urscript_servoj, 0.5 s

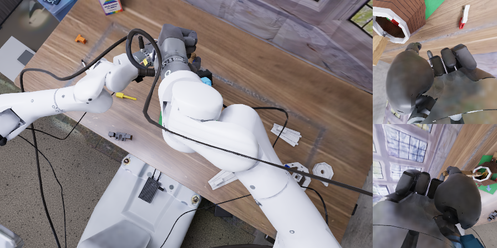R joints 25 -44 -57 -116 -39 36 58, 578 -11 440, 69 -31 -66, -41 -91 -1, 12, tips -32 -156 234, -32 -175 235, -13 -152 139, 9 -147 136, 26 -157 126. L joints 13 40 54 -115 20 56 -29, 629 60 197, 8 -39 -92, 95 31 -5, 24, tips -34 143 237, -34 174 237, -12 143 142, 9 141 144, 23 151 131. Camera 318 -134 956, 20 11 -97, 48 -88 0
servoj([0.4393, -0.7737, -1.0018, -2.0192, -0.6751, 0.6219, 1.0084]) # right
rq_move(223) # right
set_thumb([-0.032, -0.156, 0.234]) # right
set_index([-0.032, -0.175, 0.235]) # right
set_middle([-0.013, -0.152, 0.139]) # right
set_ring([0.009, -0.147, 0.136]) # right
set_little([0.026, -0.157, 0.126]) # right
servoj([0.2218, 0.7042, 0.9405, -2.0045, 0.3414, 0.9795, -0.5073]) # left
rq_move(192) # left
set_thumb([-0.034, 0.143, 0.237]) # left
set_index([-0.034, 0.174, 0.237]) # left
set_middle([-0.012, 0.143, 0.142]) # left
set_ring([0.009, 0.141, 0.144]) # left
set_little([0.023, 0.151, 0.131]) # left

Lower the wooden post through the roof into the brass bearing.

servoj([0.3434, -0.8152, -1.0000, -2.0900, -0.7910, 0.5940, 0.9321]) # right
rq_move(255) # right
set_index([-0.032, -0.174, 0.235]) # right
rq_move(195) # left
set_index([-0.035, 0.174, 0.237]) # left
